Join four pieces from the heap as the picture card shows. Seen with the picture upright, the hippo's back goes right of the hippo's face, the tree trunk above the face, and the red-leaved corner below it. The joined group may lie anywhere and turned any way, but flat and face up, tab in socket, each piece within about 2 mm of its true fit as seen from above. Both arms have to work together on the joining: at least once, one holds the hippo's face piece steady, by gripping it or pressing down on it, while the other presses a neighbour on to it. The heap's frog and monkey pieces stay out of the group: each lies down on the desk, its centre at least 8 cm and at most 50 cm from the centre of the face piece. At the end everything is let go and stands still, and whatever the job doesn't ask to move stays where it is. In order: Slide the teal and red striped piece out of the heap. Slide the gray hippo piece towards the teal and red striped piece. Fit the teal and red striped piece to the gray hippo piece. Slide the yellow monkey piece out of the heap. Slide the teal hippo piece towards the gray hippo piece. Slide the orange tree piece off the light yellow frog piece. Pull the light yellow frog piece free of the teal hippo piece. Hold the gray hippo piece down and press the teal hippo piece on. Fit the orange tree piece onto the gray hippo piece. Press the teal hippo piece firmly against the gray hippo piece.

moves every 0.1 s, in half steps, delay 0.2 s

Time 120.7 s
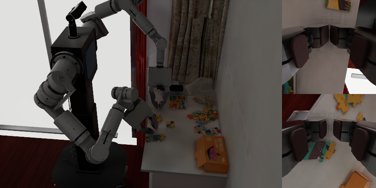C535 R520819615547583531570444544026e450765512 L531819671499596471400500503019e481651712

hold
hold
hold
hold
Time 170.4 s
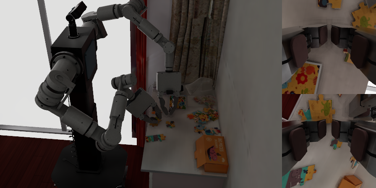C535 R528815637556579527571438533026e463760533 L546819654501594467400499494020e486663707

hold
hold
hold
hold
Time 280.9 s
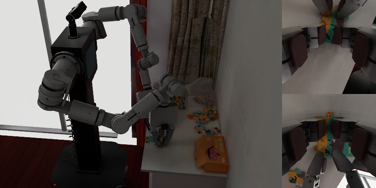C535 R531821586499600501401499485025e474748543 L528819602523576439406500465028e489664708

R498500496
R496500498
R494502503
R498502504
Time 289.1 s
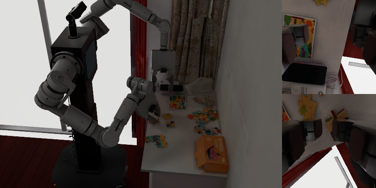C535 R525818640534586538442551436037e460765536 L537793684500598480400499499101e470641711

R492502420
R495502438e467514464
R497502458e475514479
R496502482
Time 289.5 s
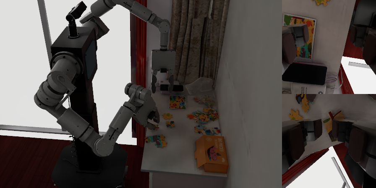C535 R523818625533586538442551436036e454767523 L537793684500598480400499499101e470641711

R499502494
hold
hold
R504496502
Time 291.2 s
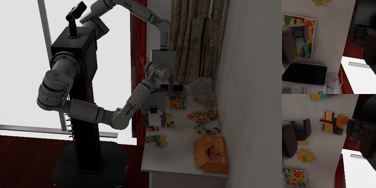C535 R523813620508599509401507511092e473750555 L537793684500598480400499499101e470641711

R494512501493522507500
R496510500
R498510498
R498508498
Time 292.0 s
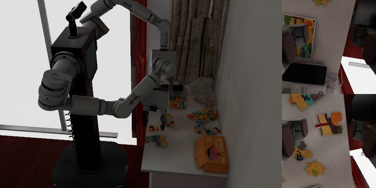C535 R521816621499600500407499537101e476743566 L537793684500598480400499499101e470641711

hold
hold
R500502500500500502479
R502504500500500502479
R504504500500500500481
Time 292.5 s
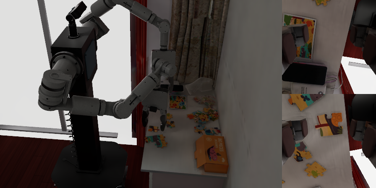C535 R521816620499600500407499538088e476742565 L537793684500598480400499499101e470641711

R502504500502500500478
R502506500500500500478
R502508498500500502483
R500508498500500502514
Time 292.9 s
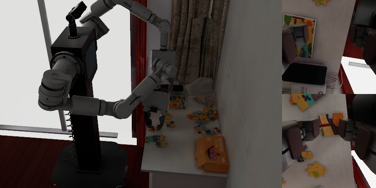C535 R522817620499600500408499538035e476742565 L537793684500598480400499499101e470641711

R500510498
R498512498500500500506
R496510498
R498508498
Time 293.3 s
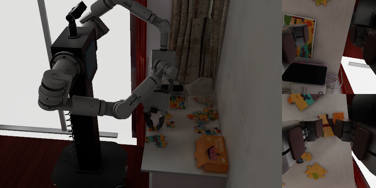C535 R522819620498600501407498538036e476743565 L537793684500598480400499499101e470641711

R498508500500500500505
R498508500
R500506500
R500504500500488500500
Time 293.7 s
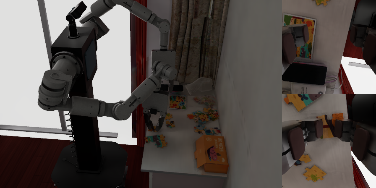C535 R521820620498600501407498538033e476744564 L537793684500598480400499499101e470641711

R500502498500476500500
R500500498500464500500
R500500498500456500500
R498502498500444500500
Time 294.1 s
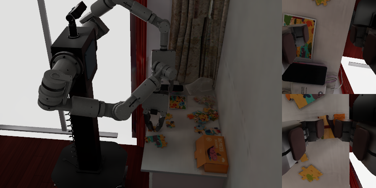C535 R522821620499600501403499526034e476744564 L537793684500598480400499499101e470641711

R498500498502436500500
R500500496502432500500
R500502496500430500500
R500502496500432500500
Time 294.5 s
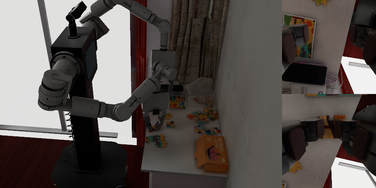C535 R521821620499600501402499481034e476743561 L537793684500598480400499499101e470641711

R500500496500432498500
R499500494500430498500
R500502496500430500500
R500502496500432500500
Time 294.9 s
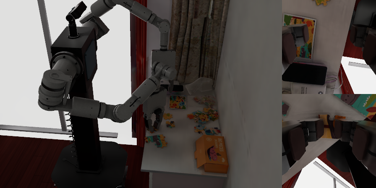C535 R520821619499600501425500434034e477742559 L537793684500598480400499499101e470641711

R500500496500432500500
R500500496500430500500
R500500496500430498500
R502500496500432498500e498504498
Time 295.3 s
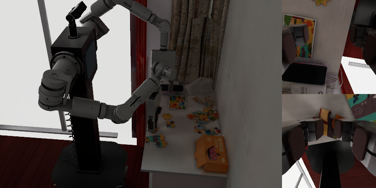C535 R520821619499600501464501407034e478740557 L537793684500598480400499499101e470641711

R500502496500432500500e498506502
R498502500500430500500
R498500498500430500500
R500500498500432500500
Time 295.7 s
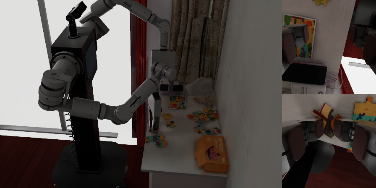C535 R520821618500600501523501403034e478740555 L537793684500598480400499499101e470641711

R500500496500432500500
R500500496500430500500e498504498
R500502496500430500500e496508500
R498502500502432500500
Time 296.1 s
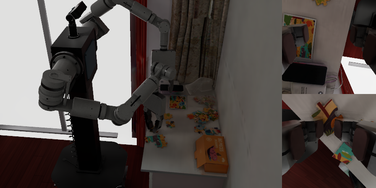C535 R520821618500600501570501428034e479739554 L537793684500598480400499499101e470641711

R498500498500432498500
R500500496500430498500
R500500498500430500500
R500500498500432500500e498506502
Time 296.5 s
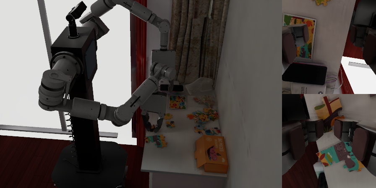C535 R519821617500600501597500474034e479739553 L537793684500598480400499499101e470641711

R500500498500432500500e497510504
R496502500500432500500
R498502498500430498500
R498500498500434500500
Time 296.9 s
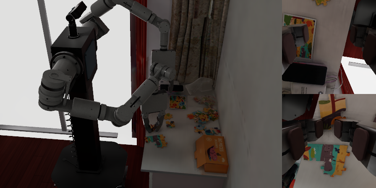C535 R519821617500600501596500527033e479739552 L537793684500598480400499499101e470641711

R500500496500440500500
R500500498500452500500e495512507
R500500498500462500500e493516511
R497502504500474500500
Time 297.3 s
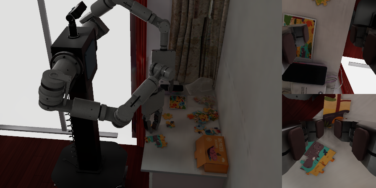C535 R519821617500600501573499569034e479738551 L537793684500598480400499499101e470641711

R500500500500482500500
R500500500500490500500
hold
hold
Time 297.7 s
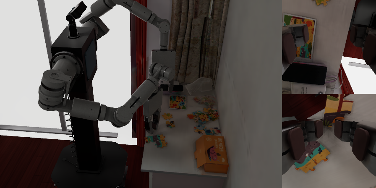C535 R519821617500600501559499581033e478740552 L537793684500598480400499499101e470641711

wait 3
R500496500
R500490500
R498490504500516500500
R499494508500530500500
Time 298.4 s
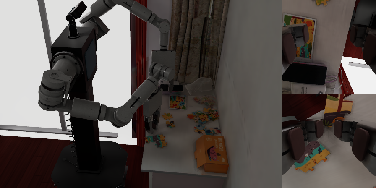C535 R519821617501600501558499581034e478740552 L537793684500598480400499499101e470641711

R496496515500544500500e491518527
R494498519500558500500e490522533
R491500525502560500500
R494500521502558500500
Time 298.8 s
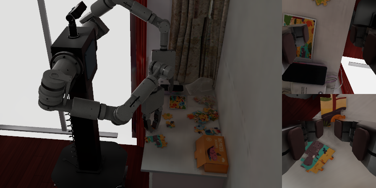C535 R518819618501600500578499562034e478741556 L537793684500598480400499499101e470641711

R494500519500558500500
R494500519500558500500
R496502515500538500500
R497504508502518500500
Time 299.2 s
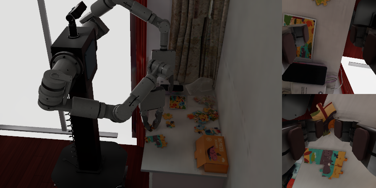C535 R517819622501600500598499521034e476743561 L537793684500598480400499499101e470641711

R498506504502508500500
R500506502
R500506500
R500506500
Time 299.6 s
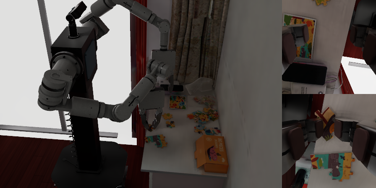C535 R516820624501600500600499508034e476744562 L537793684500598480400499499101e470641711

R500504500500486502500
R500500502500474500500
R502500500498458500500
R502500500498444500500
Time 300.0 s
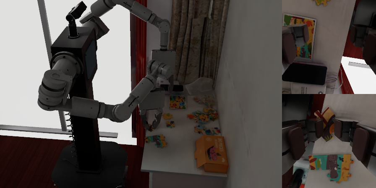C535 R517821624501600501599499514034e476744562 L537793684500598480400499499101e470641711

R502500500500438500500
R502500500500436500500
R504500500500442500500
R502500500500450500500
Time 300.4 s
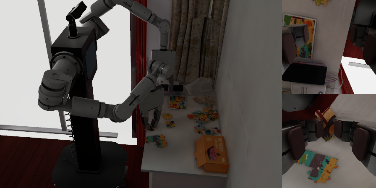C535 R517821624500600501584499554034e477742561 L537793684500598480400499499101e470641711

R502500500500466500500
R502500500500478500500
R500500500500488500500
hold
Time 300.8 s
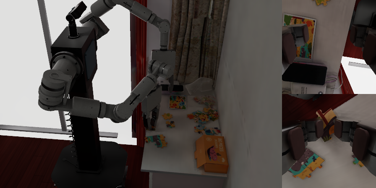C535 R517821625500600501562499578034e478741560 L537793684500598480400499499101e470641711

hold
hold
R492500501500504500500
R486500502500508500500
R484500502500508500500
